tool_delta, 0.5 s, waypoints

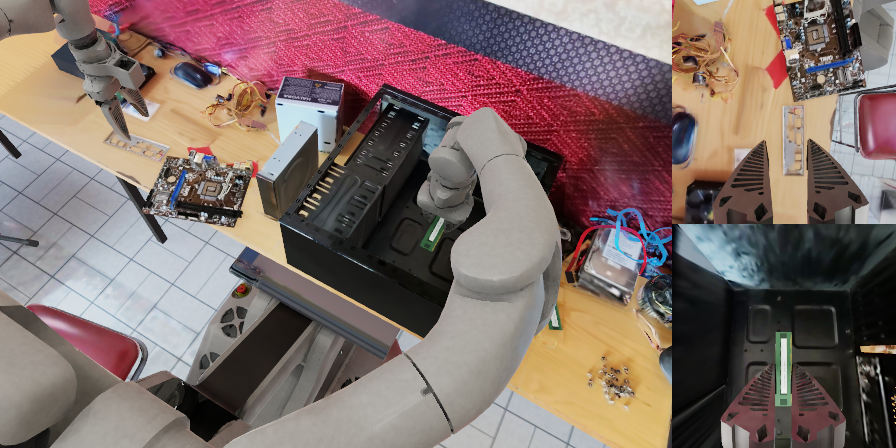R 228 904 546, 10 98 19, 86 0 -51, 28. L -489 889 819, 7 100 -2, -35 1 -94, 70. Camera 957, 0 86 51, 100 0 0

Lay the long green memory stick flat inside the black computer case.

R497500517500500500496 L501500499500500500502
